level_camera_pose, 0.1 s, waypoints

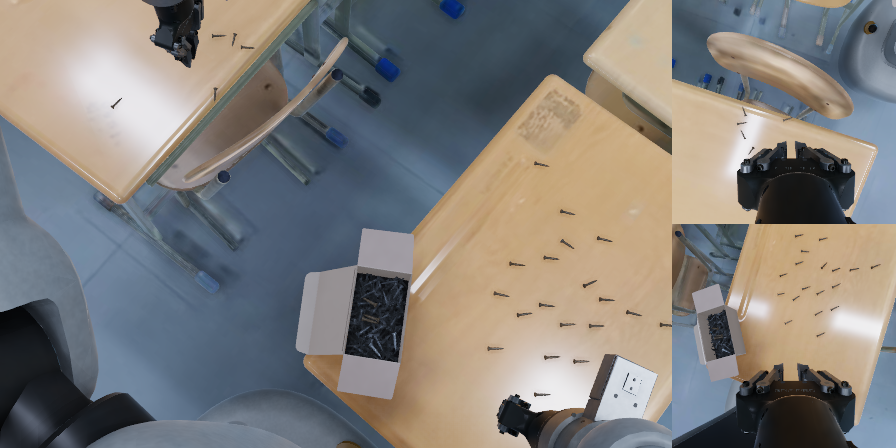R 202 885 52, -8 97 23, 90 17 -40, 20. L -204 932 534, -3 100 -1, -33 -2 -94, 13. Camera 1029, 0 95 30, 100 0 0
R550721263492597523590517460020 L449733384497600499467498406013

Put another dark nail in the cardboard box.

R550721263492597523590517460021 L438739401501600499467500406014
